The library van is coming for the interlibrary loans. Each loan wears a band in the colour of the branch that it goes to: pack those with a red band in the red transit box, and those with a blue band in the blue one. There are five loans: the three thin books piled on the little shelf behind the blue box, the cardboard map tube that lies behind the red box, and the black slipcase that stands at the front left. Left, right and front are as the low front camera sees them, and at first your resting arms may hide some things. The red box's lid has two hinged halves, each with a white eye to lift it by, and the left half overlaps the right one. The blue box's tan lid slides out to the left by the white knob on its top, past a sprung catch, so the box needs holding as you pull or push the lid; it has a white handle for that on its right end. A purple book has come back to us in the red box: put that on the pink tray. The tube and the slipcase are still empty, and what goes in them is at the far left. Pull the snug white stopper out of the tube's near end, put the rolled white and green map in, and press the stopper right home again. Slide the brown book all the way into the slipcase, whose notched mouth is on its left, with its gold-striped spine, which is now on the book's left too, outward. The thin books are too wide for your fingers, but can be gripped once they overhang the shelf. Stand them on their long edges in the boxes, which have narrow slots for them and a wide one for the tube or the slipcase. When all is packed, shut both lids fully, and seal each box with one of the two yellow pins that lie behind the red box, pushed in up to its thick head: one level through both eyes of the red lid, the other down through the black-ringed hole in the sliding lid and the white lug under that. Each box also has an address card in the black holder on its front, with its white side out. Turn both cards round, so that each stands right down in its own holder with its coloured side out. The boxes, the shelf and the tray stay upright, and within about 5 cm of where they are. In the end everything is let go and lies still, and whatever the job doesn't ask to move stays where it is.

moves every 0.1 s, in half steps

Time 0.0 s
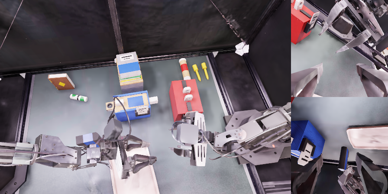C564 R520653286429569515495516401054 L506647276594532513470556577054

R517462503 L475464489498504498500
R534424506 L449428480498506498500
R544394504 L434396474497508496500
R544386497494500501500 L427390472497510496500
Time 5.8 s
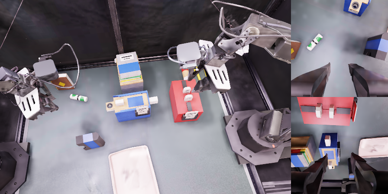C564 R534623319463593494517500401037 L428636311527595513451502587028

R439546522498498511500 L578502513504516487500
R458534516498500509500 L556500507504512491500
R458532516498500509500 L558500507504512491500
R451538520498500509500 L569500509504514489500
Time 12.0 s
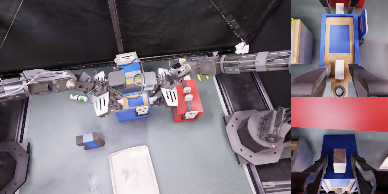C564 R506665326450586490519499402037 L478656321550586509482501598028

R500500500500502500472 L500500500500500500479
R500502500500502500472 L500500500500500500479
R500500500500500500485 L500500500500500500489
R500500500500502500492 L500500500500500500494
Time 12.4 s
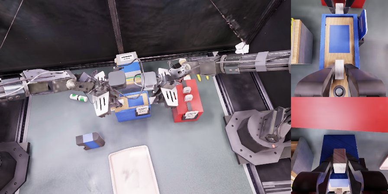C564 R506665326451586490519500402018 L478656321550586509482501598013

R500500500500500500492 L500500500500500500494
R500500500500500500492 L500500500500500500494
L489498498
L477496496
L466496493
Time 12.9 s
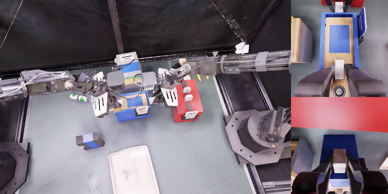C564 R506665325450586490519500402018 L476656321550586509482501598013

L462494493
R503500504 L444492495
R503500504 L431494491
R503500504 L425496490
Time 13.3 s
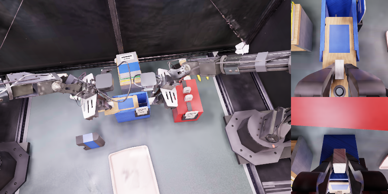C564 R506665325450586490519500402018 L468656319550586508482501598013

R503500504 L423494491
R503500504 L422494489
L422496489
L422494489
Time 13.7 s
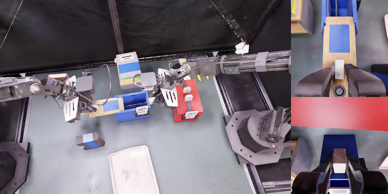C564 R506665325450586490519499402018 L453656316550586509483500598013

L422494489
L420492487
L418490486
L418490486
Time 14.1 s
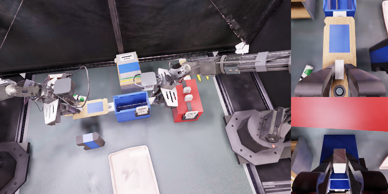C564 R506665325450586490519499402018 L439654314550586509483500598013

L443494491
L456524492
L460552492
L464556493
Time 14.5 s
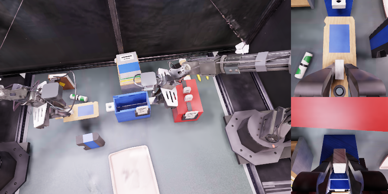C564 R506665325450586490519499402018 L431659313550586509483499599013

L477562498
L491566498
L496564499
L498554498
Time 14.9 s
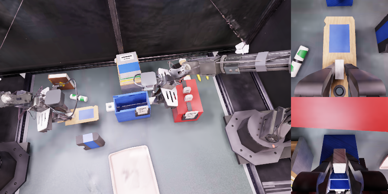C564 R506665326450586490519499402018 L429668313551586509484499599013

L496546499
L498534498
L496528499
L495526497
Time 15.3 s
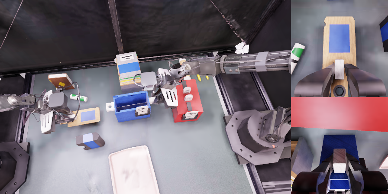C564 R506665326450586490519499402018 L429674313551586510483499598013

L497524496
L495524497
L497524496
L495524495
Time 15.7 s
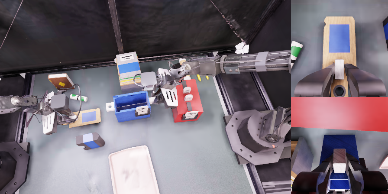C564 R506665326450586490519499402018 L429677313551586510483499598013

L495518495
L497512496
L495508497
L495506497
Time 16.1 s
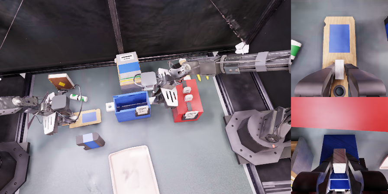C564 R506665326450586490519499402018 L429678313551586510482499598013

L497506495
L497506495
L497504496
L497502496
hold
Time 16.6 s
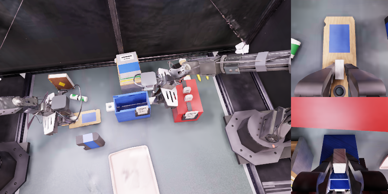C564 R506665326450586490519499402018 L429678313550586509482500598013

hold
hold
R500500500500500500514 L500500500500500500515
R498500500500500500514 L500500500500500500515
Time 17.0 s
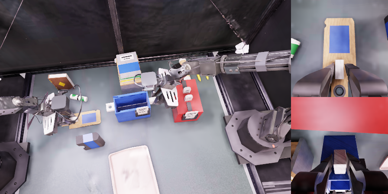C564 R507666326451587490518499402025 L429679313550586509482500598021

R498498498500500500509 L500500500500500500511
R495498493
R494498491
R494498491
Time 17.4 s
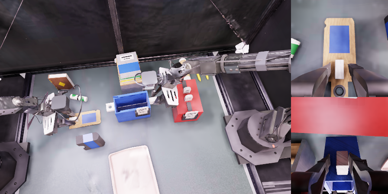C564 R507666327451587491518500402030 L429679313550586509482500598027

R495498493
R495454497 L500462500
R496410499 L498424500
R496374501 L491396514504500501500
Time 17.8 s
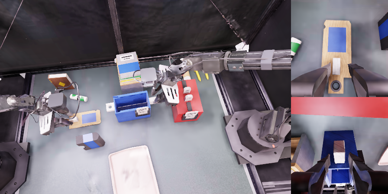C564 R507658326452587489518498402030 L428672311550587507480503598027

R498364502503498505500 L483388528507498503500
R513398506502500518500 L474398536505496505500
R526432509500502529500 L473408538505496505500
R530460517497504527500 L476424533505496505500
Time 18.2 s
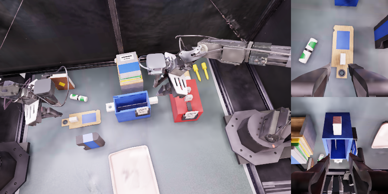C564 R509642325444582488519500402030 L423657315546588509477503597027

R536480517495506527493 L476424533505494503500
R538490515496506529493 L474420536505494503500
R535494513495508527495 L476426533504494501500
R535496513494508530500 L476424533505492503500
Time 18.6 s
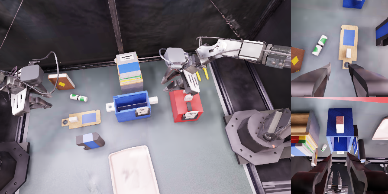C564 R514640327432572488518501402023 L418647318543590510474502597027

R537498513494508532500 L476418533503492504500
R535498513493508528500 L478424533505494503500
R540498515492508530500 L489450525
R545496511491506536500 L499470516
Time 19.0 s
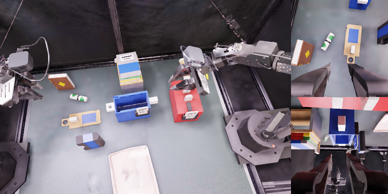C564 R521640329418556488516503401023 L413637322540591511470502595027

R552496516490508541500 L504480511
R554496516488510543500 L504484511
R552498514488510543500 L504484511
R549500511488508541500 L504484511
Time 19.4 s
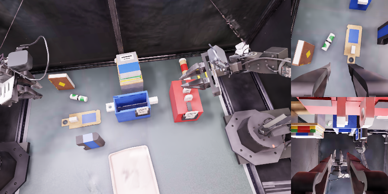C564 R530639332407534489512503401023 L413636322540591512470501595027

R534500507489506529500 L504488509
R522512506491504518500 L503492505
R513524502494502511500 L503494504
R512526500496502509500
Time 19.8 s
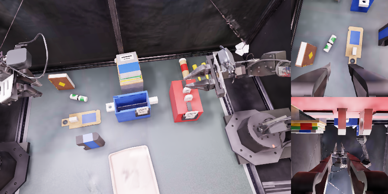C564 R534641333403523490511502401023 L414635323541590513470500595027

R511522502495502507500
R510520500495502507500
R510520500497502505500
R510518500497502505500
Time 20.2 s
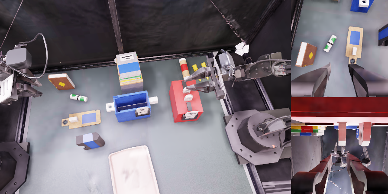C564 R535645333403520490511501401023 L414635323541590513470500595027

R510518500497502505500
R508514500497502505500
R506508499497502505500
R504504499
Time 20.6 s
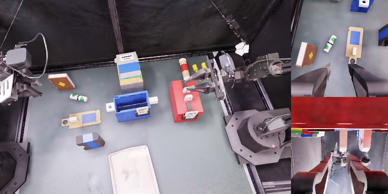C564 R535646333402518490511501401023 L414635323541590513470500595027

R504502499
R505502497
R504502497
R504502499
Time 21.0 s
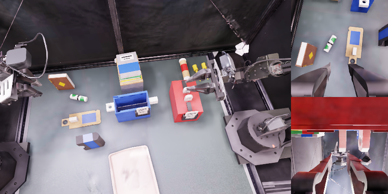C564 R536647333402518490510501401023 L414635323541590513470500595027

hold
hold
hold
hold
R498510498
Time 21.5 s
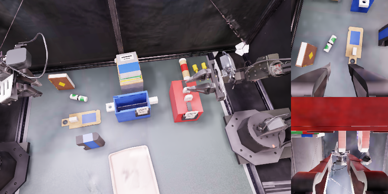C564 R536647333402517490510501400023 L414635323541590513470500595027

R496518499500500502500
R496520499
R496512499
R497510496
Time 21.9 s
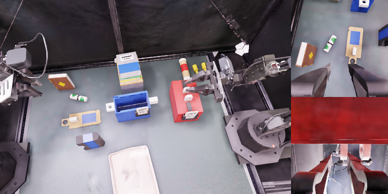C564 R536650334402517491509501400023 L414635323541590513470500595027

R497512496
R497516496
R497518496
R497514496
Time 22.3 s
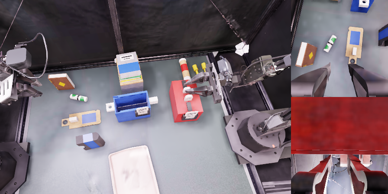C564 R536652334402517491509501400023 L414635323541590513470500595027

R497506496
R497502496
R497500496
R497500496
R497500496
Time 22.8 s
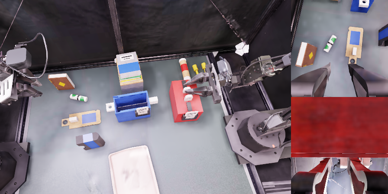C564 R536653334402517491509500400023 L414635323541590513470500595027

R499502496
hold
hold
R500500498500498500486
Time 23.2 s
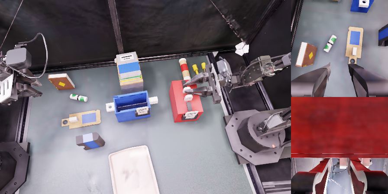C564 R535653333402517490510500400020 L414635323541590513470500595027

R500500498500498500486
R500500500500500500493
R501500506
R501500506
R501500506
R496496503501502484500
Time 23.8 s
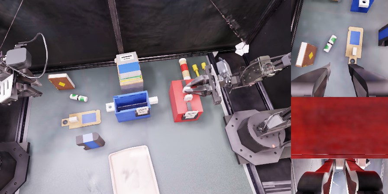C564 R535653332402518489511500401010 L414635323541590513470500595027

R492490502502502467500
R488486500506500456500
R486486501509498453500
R484486499511496453500
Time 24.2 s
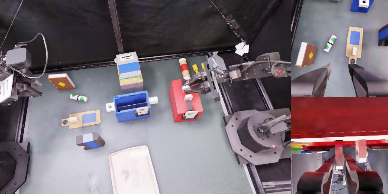C564 R534651332410542491509497400010 L414635323541590513470500595027

R484488499511496453500
R481488498511494453500
R481488498511494451500
R479490498511494451500
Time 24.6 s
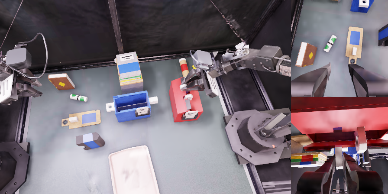C564 R531650332426567492508496400011 L414635323541590513470500595027

R479492498511492453500
R479494498513492453500
R477492496511492453500
R477494496511492453500
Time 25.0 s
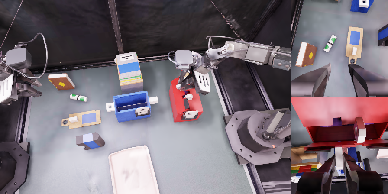C564 R529649332449586493507497400011 L414635323541590513470500595027

R477496496511492451500
R475496495509492451500
R475498495509492451500
R475500495509492453500
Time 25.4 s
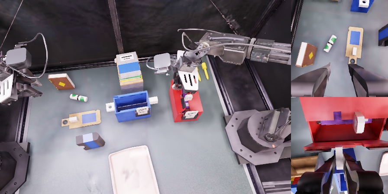C564 R526648331476597495508497400011 L414635323541590513470500595027

R476502494509494453500
R476504494507494452500
R478504494507496452500
R481504496508496456500
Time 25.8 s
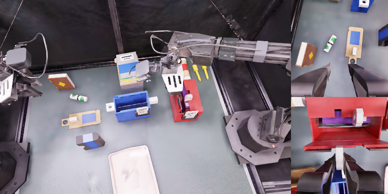C564 R523649331502600498509497400011 L414635323541590513470500595027

R483506495506496460500
R485504495506498468500
R487504494506498468500
R485504497506498466500
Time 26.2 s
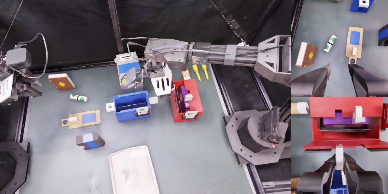C564 R520651331527596501510498401010 L414635323541590513470500595027

R487504494504498471500
R491500496505500483500
R495498495503500495500
R497496496
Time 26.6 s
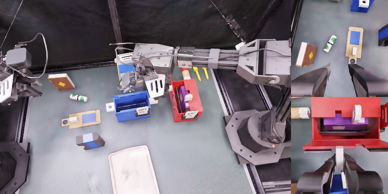C564 R520652331537593501510498401010 L414635323541590513470500595027

R497494496
R497494496
R497494496
R497494496
R497494496
R497496496
R497496496
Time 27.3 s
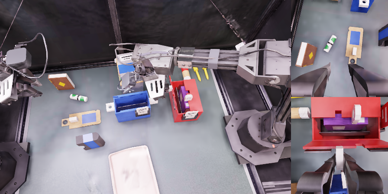C564 R519652330537593502510498401010 L414635323541590513470500595027

R498496498
R498496500
hold
hold
R498498500500500500512
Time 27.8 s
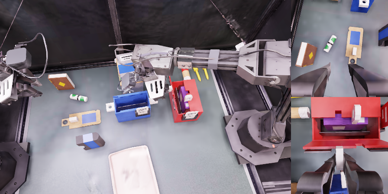C564 R519652330537593502510498401010 L414635323541590513470500595027

R498496500500500500512
R498498502500498500508
R499498506
R497498507
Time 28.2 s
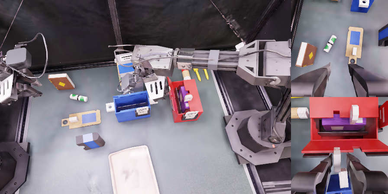C564 R519651329538593502510498401022 L414635323541590513470500595027

R499500506
R501500506
R505464503
R509426502
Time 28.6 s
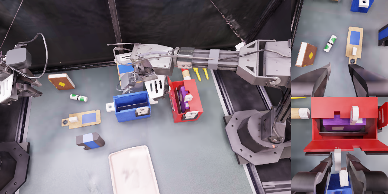C564 R519648329538592502511498401022 L414635323541590513470500595027

R535432493
R560452486
R562478486
R566494485
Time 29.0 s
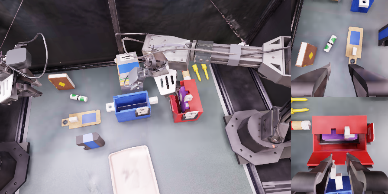C564 R528640327537593502511498401022 L414635323541590513470500595027

R568502484
R566504485
R547506489
R529518494
